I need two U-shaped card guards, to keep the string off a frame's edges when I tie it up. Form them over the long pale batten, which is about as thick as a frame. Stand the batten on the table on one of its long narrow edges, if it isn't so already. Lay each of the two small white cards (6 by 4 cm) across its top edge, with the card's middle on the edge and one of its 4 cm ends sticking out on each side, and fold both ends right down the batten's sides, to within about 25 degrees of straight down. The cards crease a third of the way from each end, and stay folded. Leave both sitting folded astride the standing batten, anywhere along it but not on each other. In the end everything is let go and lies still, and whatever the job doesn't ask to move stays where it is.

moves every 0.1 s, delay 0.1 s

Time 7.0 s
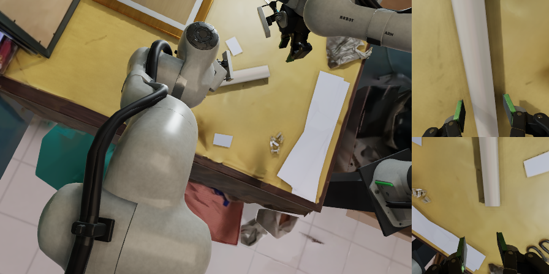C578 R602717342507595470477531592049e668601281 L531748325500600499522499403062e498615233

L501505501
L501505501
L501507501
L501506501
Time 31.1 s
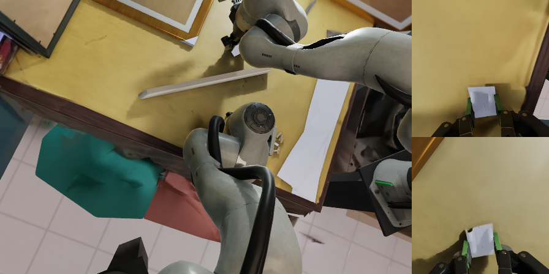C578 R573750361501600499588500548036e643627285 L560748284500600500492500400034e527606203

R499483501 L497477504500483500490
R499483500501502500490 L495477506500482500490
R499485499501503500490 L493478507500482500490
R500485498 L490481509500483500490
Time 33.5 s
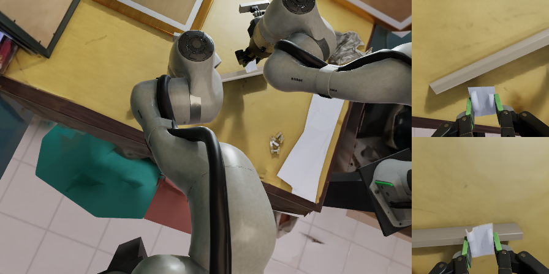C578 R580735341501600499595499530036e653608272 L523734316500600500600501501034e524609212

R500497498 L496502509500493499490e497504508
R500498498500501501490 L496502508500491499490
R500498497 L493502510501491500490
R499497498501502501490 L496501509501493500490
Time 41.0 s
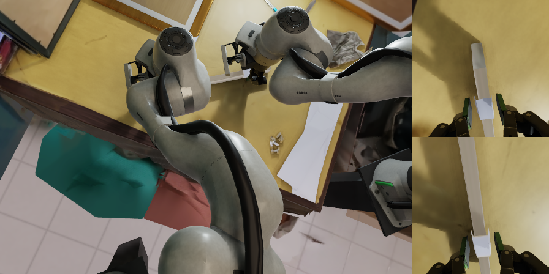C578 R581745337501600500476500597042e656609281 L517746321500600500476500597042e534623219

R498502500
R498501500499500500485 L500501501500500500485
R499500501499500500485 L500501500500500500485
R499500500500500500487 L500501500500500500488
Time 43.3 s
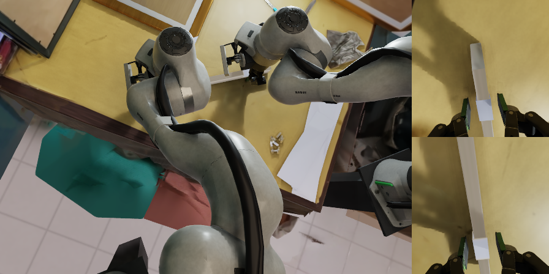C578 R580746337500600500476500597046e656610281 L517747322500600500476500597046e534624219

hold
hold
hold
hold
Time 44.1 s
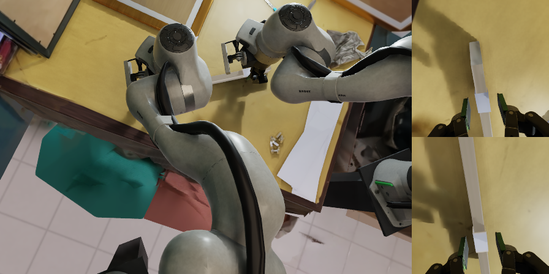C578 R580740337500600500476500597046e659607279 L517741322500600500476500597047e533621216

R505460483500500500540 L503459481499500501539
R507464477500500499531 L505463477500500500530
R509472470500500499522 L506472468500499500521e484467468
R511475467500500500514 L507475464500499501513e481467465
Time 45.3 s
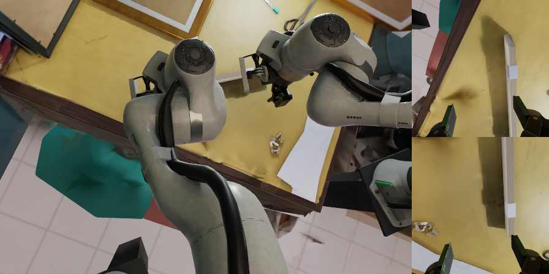C578 R585717318500600500476500597087e676593267 L522718302500600500476500597087e525601195

R501499498 L500499497
hold
hold
hold
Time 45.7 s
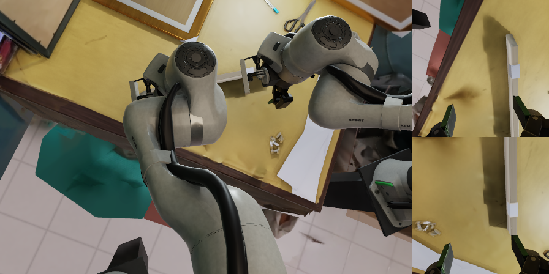C578 R585717317500600500476500597087e676593267 L522718301499600500476500597087e524600194

hold
hold
hold
hold
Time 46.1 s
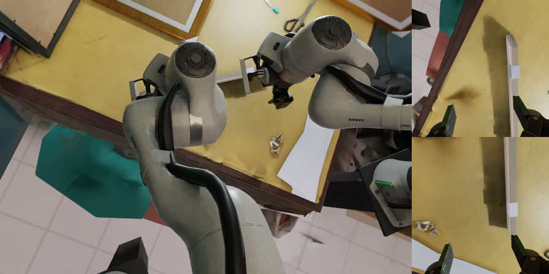C578 R585717317500600500476500597087e676593267 L522718301499600500476500597087e524600194

hold
hold
hold
hold
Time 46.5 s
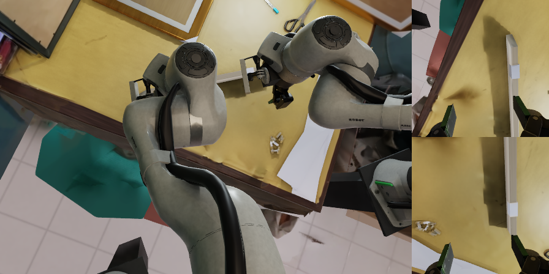C578 R586717317500600500476500597087e676593267 L522718301499600500476500597087e524600194

hold
hold
hold
hold
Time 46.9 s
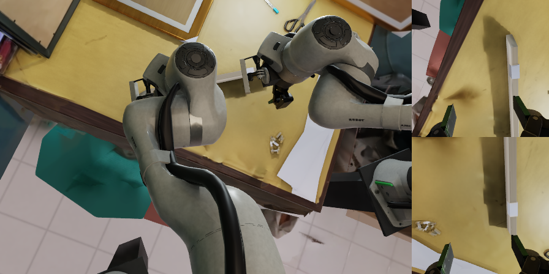C578 R586717317500600500476500597087e676593267 L522718301499600500476500597087e524600194

hold
hold
hold
hold
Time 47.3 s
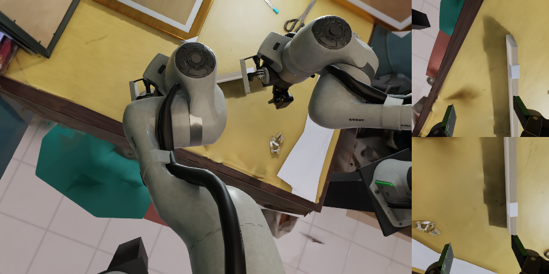C578 R586717317500600500476500597087e676593267 L522718301499600500476500597087e524600194

done
